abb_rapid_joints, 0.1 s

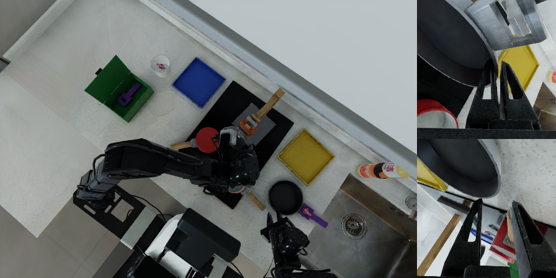R joints 24 98 -3 -62 -3 125, 258 -217 58, 54 28 -80, -83 33 -45, 26. L joints -56 115 -80 -5 46 -74, 387 -6 177, 77 -11 -63, 42 -66 62, 3. Camera 235 47 900, 14 9 -99, 56 -83 0
T_ROB_R: MoveAbsJ [23.9,98.0,-2.9,-61.7,-2.8,125.1], vmax, fine, tool0;
T_ROB_R: g_MoveTo 26.3;
T_ROB_L: MoveAbsJ [-56.5,115.4,-79.8,-4.8,46.0,-73.6], vmax, fine, tool0;
T_ROB_L: g_MoveTo 3.2;

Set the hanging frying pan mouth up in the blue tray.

T_ROB_R: g_MoveTo 26.0;
T_ROB_L: MoveAbsJ [-56.6,115.2,-79.1,-6.0,46.2,-73.6], vmax, fine, tool0;
T_ROB_L: g_MoveTo 0.0;
